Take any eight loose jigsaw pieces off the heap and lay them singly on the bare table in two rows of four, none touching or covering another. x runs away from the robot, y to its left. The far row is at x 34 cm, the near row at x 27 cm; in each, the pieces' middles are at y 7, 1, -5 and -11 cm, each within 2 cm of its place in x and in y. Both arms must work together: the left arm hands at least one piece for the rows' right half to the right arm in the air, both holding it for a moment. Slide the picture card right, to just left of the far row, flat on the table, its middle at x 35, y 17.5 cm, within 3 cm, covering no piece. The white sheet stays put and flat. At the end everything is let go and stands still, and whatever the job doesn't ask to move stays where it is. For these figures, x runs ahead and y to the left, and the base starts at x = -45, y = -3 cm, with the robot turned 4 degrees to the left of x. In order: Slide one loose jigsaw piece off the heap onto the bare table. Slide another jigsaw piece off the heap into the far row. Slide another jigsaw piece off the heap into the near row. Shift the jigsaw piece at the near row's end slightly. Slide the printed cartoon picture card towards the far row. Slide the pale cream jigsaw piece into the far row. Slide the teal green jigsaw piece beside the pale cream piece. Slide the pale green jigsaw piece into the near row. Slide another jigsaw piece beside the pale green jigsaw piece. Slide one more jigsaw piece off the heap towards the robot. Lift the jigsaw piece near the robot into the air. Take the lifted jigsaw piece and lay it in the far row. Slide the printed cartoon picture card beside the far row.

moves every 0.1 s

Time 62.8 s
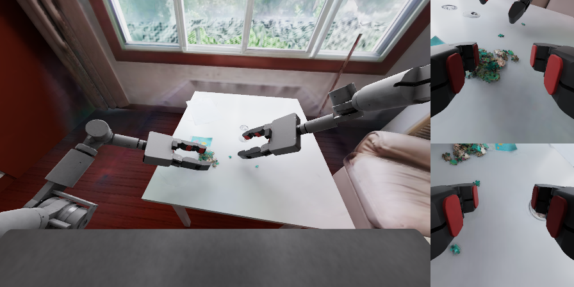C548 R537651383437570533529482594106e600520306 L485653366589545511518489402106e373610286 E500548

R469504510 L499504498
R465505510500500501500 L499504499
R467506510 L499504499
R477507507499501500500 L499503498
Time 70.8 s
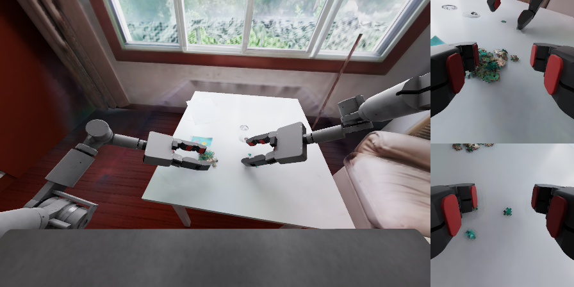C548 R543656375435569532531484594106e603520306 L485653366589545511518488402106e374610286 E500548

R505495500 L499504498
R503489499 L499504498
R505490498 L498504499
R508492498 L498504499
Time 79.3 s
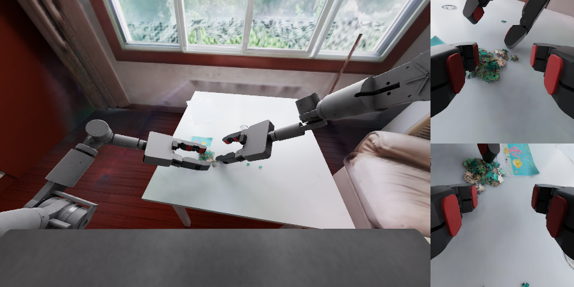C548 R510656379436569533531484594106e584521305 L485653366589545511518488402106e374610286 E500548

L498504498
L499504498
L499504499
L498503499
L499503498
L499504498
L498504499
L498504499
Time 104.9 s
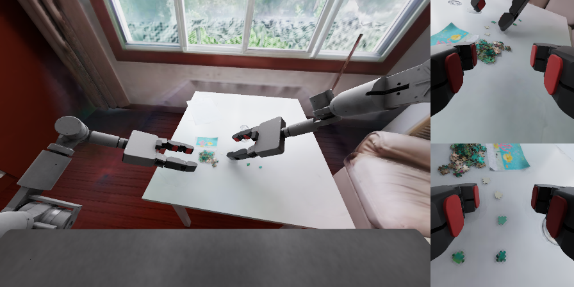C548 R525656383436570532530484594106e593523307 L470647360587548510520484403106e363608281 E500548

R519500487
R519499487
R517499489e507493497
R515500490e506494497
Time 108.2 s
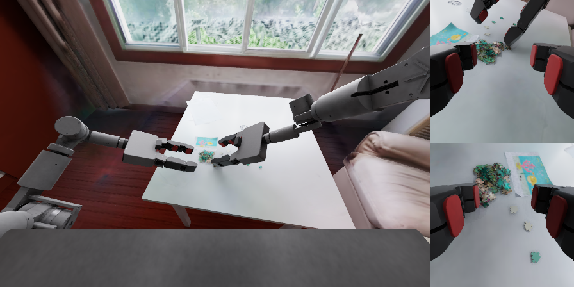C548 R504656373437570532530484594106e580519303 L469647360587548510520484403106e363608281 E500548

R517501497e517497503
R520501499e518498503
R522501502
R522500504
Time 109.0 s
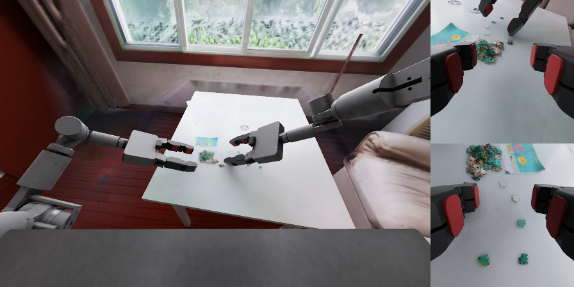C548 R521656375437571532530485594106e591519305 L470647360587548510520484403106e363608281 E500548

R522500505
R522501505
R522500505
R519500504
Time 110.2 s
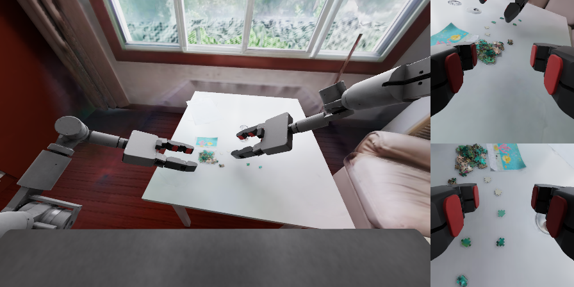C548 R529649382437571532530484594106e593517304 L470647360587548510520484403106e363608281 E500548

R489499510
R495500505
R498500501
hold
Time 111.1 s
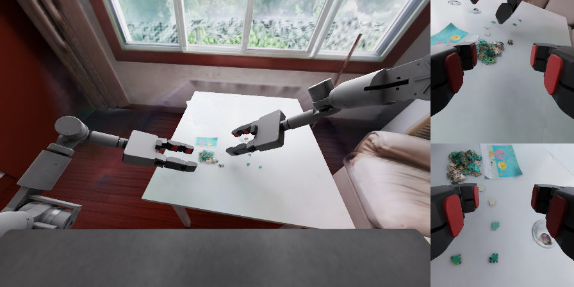C548 R521650388437571532530484594106e587522306 L470647360587548510520484403106e363608281 E500548

R469506517
R469507516499499500500
R477507511
R486507506
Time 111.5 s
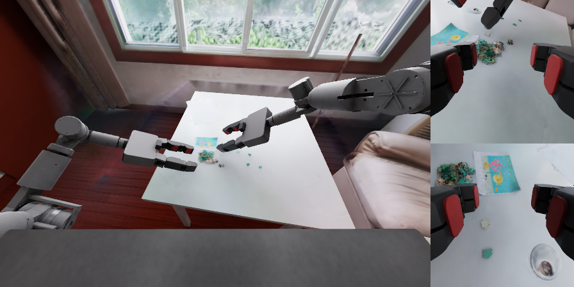C548 R510652394437571531529485594106e580529307 L469647360587548511520484403106e363608281 E500548

R494508503
R499509501
R500509500
R500508500
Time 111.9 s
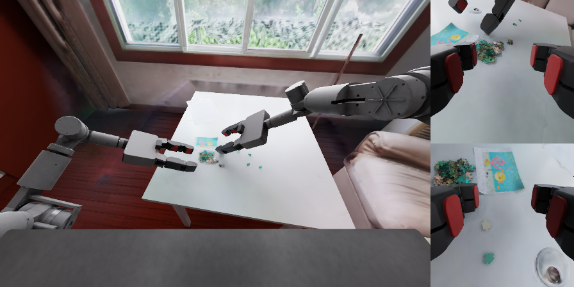C548 R509656394437571531529485594106e580532308 L469647360587548510520484403106e363608281 E500548

R501506498
R503504497
R508502495
R512501492
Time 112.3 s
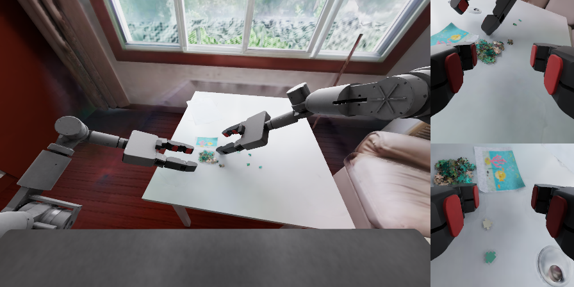C548 R510656393436570531530486594106e581532308 L469647360587548510520484403106e363608281 E500548

R517501488
R520500486
R521500485
R522501485
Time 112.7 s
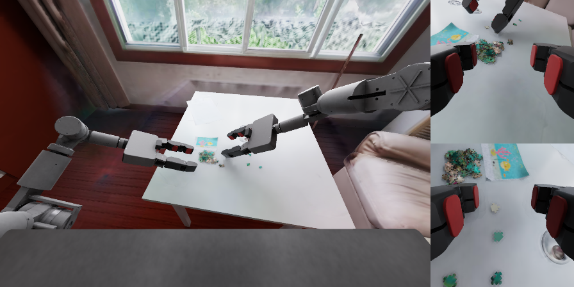C548 R518656387436570531530486594106e586527308 L470647360587548510520484403106e363608281 E500548

R521501485
R522500485
R522500485
R521501485
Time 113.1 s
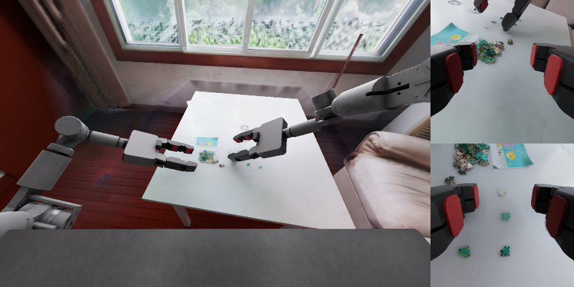C548 R526656381436570531530486594106e592523307 L470647360587548510520484403106e363608281 E500548

R516501489
R512501492
R507497496
R503493498
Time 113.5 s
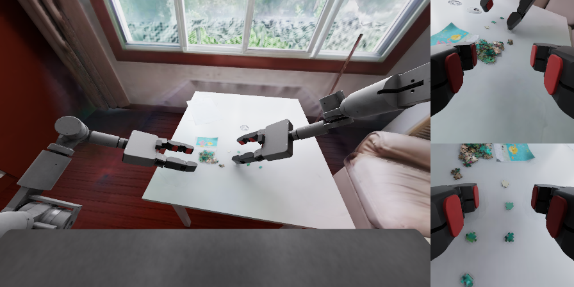C548 R531656378436571531530485594106e595520306 L470647360587548510520484403106e363608281 E500548

R500488498
R499485498
R497486493
R494488486
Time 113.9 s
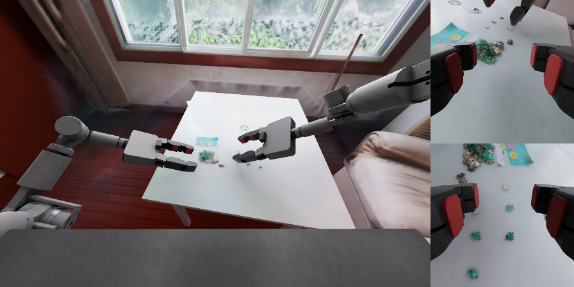C548 R531651375437571531530485594106e594516303 L470647360587548510520484403106e363608281 E500548

R495493479
R497497475
R498498480e497490493
R498499486e496494495
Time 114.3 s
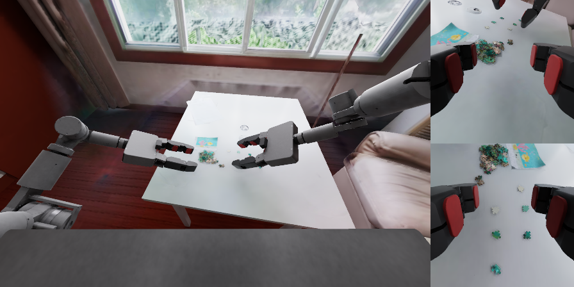C548 R529650366437571531529485594106e594511301 L470647360587548510520484403106e363608281 E500548

R499499494
hold
hold
hold
R495501503 L499495498
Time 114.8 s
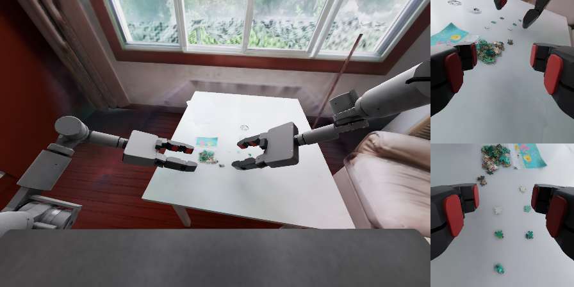C548 R529650365437571531529485594106e593510300 L469647359587548510520484403106e363608281 E500548

R490502504 L497491496
R479504509 L494483491
R469505513 L492476487
R467506514 L492480484496499499500
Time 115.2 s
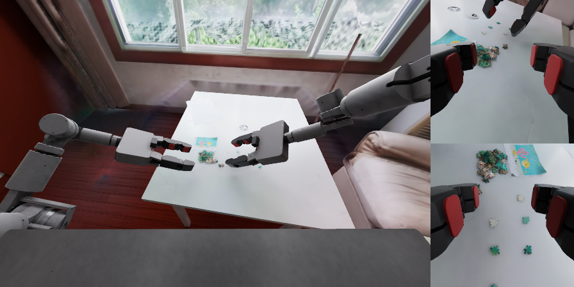C548 R520651370437571531529485594106e587513301 L467639355587547510520484403106e360608279 E500548

R468506512 L493487483493499498500
R478507508 L493495479488498497500
R487506504 L493499477485497497500
R493507501 L492501470480495496500
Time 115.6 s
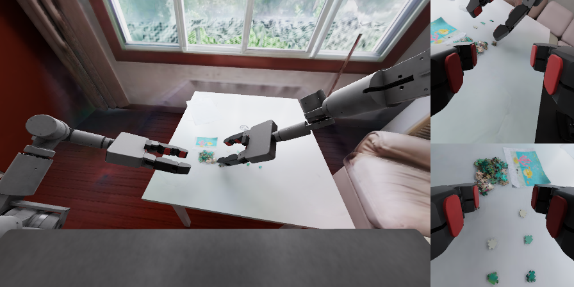C548 R511653373437571531529485594106e582517302 L464637346589545505523465409106e356608276 E500548

R498509500 L491501465477494494500
R500508500 L490503462475495494500
R500507500 L490503461474495494500
R501505501 L490502461474494494500
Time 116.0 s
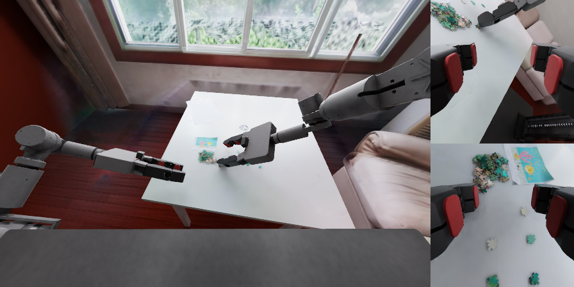C548 R511656373437571531529485594106e582519303 L461637333592539498525437427106e353610268 E500548

R502504502 L490502460474494494500
R503502504 L490502461474494494500
R504502504 L490502461474494494500
R505502505 L490502460475495494500
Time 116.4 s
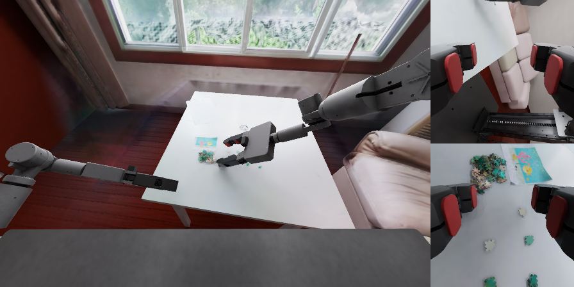C548 R511656374436570531530486594106e582520304 L456638315596528494523410462106e349613254 E500548

R505501505 L490502461475495494500
R507501506 L491502466477495495500
R508502508 L492502470480495495500
R508502509 L496504476485496496500
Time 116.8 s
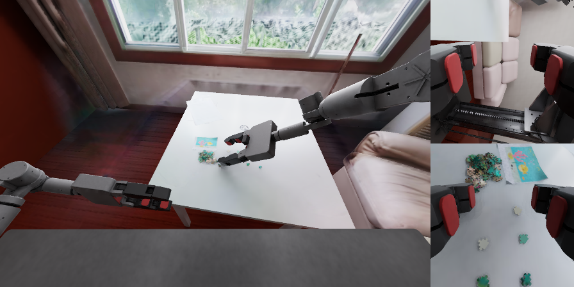C548 R513656377436570531530487594106e583522305 L453639302598519494518402493106e347614242 E500548

R508502509 L499508481488497497500
R509502509 L503517488492499498500
R509502509 L507524493495499499500
R507500506 L512534497
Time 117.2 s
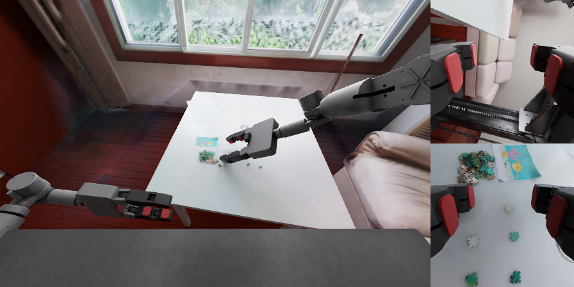C548 R515656381436570531530486594106e584523306 L454647297599516494516401503106e349616237 E500548

R504499503 L515540500
R503492502 L516538501
R501487500 L516532501
R498484497 L522521501
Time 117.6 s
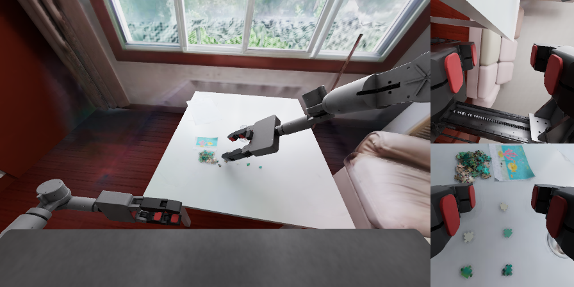C548 R517653382437571531530485594106e584521305 L461661297599516494516401504106e356621239 E500548

R495483494 L527513501
R495488489500497500500 L522506500
R497494487500494501500 L515503500
R497499480500489503500 L508501500
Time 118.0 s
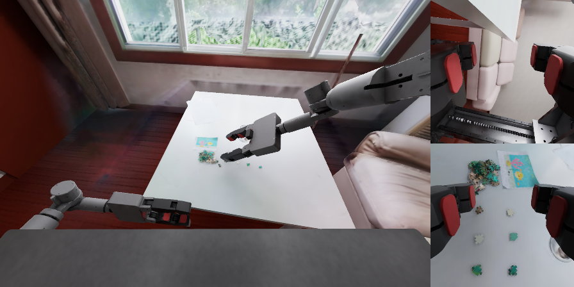C548 R515649377434570527523485596106e585519304 L469663298599515494516401504106e360623239 E500548

R497501475499486504500 L502501500
R498502474499486504500
R498502475499487503500
R499501482499491502500
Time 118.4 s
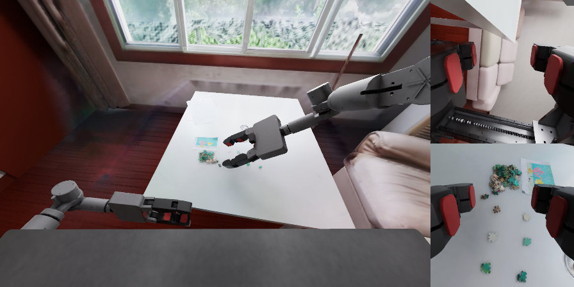C548 R514649367427567513506487599106e589524307 L469663298599515495516401504106e360624239 E500548

R499501489499494501500
R500501495500497501500
hold
hold
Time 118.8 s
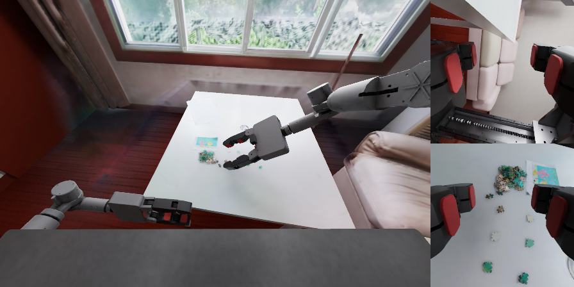C548 R514649366426566510502487599106e590527308 L469663298599515495516401504106e360624239 E500548

hold
hold
R496501503
R492503507
R484506514
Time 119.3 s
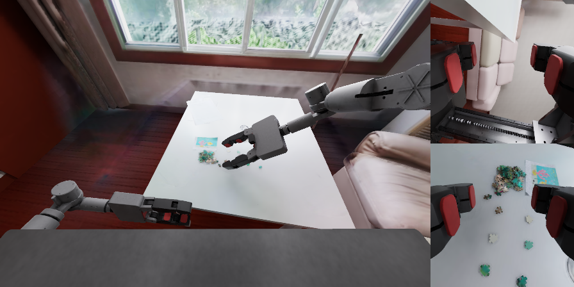C548 R512650368426566510502487599106e589529309 L469663298599515494516401504106e360624239 E500548

R477509519
R479509516501500501500
R484508512
R491507507
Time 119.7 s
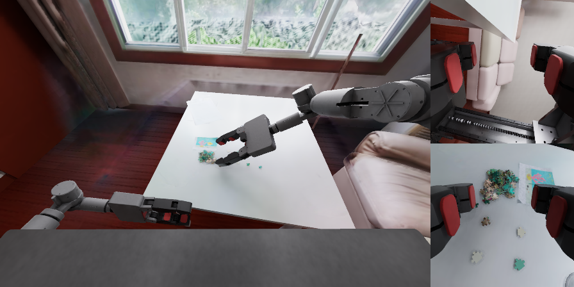C548 R505653374425565511502486599106e586536311 L469663298599515495516401504106e360624239 E500548

R497508502
R499505500
hold
hold
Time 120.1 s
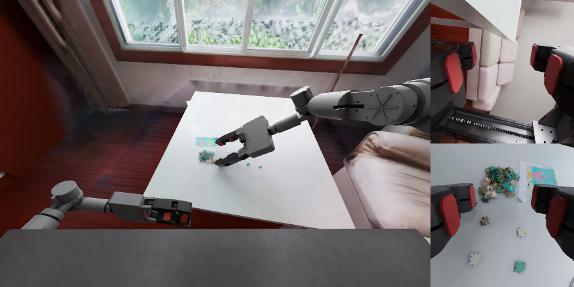C548 R504655374425565511502487599106e585539311 L469663298599515494516401504106e360624239 E500548

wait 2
R500503500
R500505500
R500506500
R500507500
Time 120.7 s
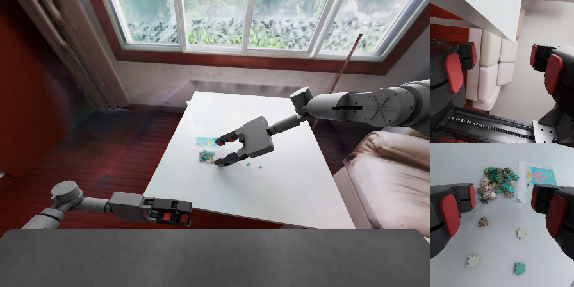C548 R503656375425565511503487599106e585539311 L469663298599515494516401504106e360624239 E500548

R500505496
R500502492
R499502489
R499502488
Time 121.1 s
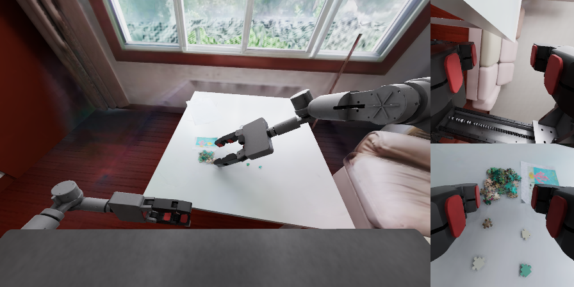C548 R503656373424564512504487599106e585538311 L469663298599515494516401504106e360624239 E500548

R498501485
R497501483
R498501482
R498501482
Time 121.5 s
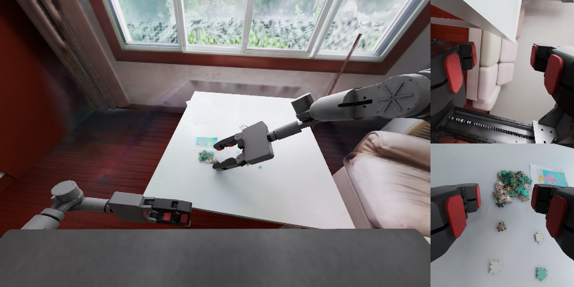C548 R501656365424564511504487599106e584532309 L469663298599515494516401504106e360624239 E500548

R497502482
R497502482
R498501482
R498501482
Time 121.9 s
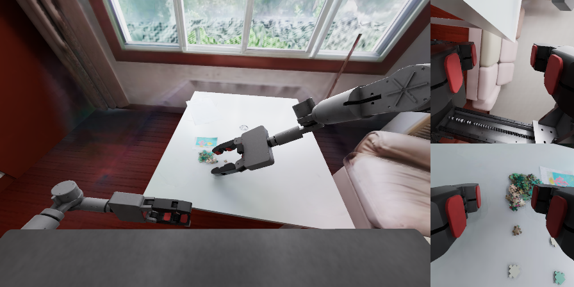C548 R500656359424564511504487599106e584528308 L469663298599515494516401504106e360624239 E500548

R498501482
R497502483
R497502482
R498501482
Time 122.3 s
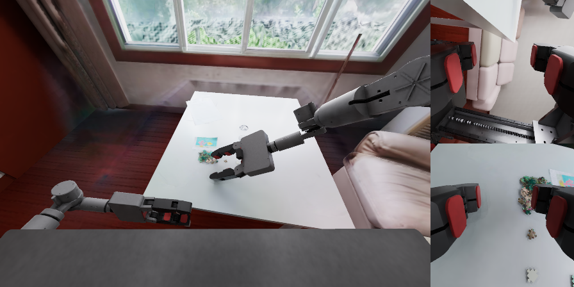C548 R498656351424564511504487599106e584524307 L469663298599515494516401504106e360624239 E500548

R498501482
R497501483
R497502482
R498502482
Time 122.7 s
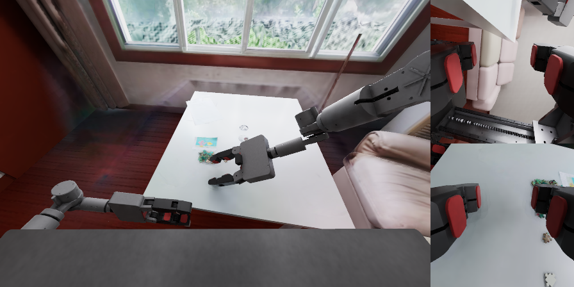C548 R496656344424564511504487599106e584522305 L469663298599515494516401504106e360624239 E500548

R498501483
R498501482
R498502482
R498502483
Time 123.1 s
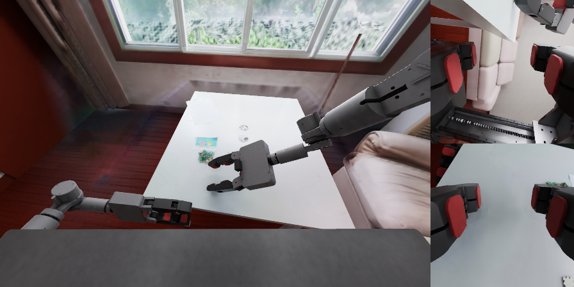C548 R495656336424564511504487599106e584519304 L469663298599515494516401504106e360624239 E500548

R498501483
R498502482
R497502482
R497501482
